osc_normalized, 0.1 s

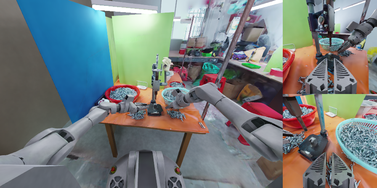R 470 -194 49, 59 30 -75, 45 -89 0, 22. L 445 -10 88, 50 -81 -30, -85 -53 0, 25. Base. Camera -241 23 594, 87 1 -50, 1 -100 0

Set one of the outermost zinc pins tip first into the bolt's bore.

[-0.001, -0.014, -0.009, -0.002, 0.017, 0.017, 0.62, 0.000, 0.000, 0.000, 0.000, 0.000, 0.000, 0.56, 0.000, 0.000, 0.000]
